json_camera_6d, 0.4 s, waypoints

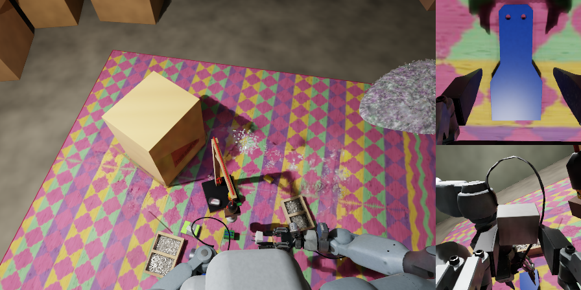R 162 359 1074, -99 0 12, 9 -62 78, 38. L -12 571 1296, 11 49 86, -20 86 -47, 70. Camera 1476, -2 -48 -88
{"right": {"position": [0.162, 0.359, 1.074], "rotation": [-0.078, -0.781, -0.620, 0.091, -0.625, 0.775], "gripper": 0.038}, "left": {"position": [-0.012, 0.571, 1.296], "rotation": [0.974, 0.120, -0.194, -0.199, 0.862, -0.466], "gripper": 0.070}}

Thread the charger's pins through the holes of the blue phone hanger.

{"right": {"position": [0.164, 0.362, 1.072], "rotation": [-0.008, -0.804, -0.594, 0.094, -0.592, 0.800], "gripper": 0.000}, "left": {"position": [-0.012, 0.571, 1.296], "rotation": [0.974, 0.118, -0.196, -0.199, 0.862, -0.467], "gripper": 0.070}}
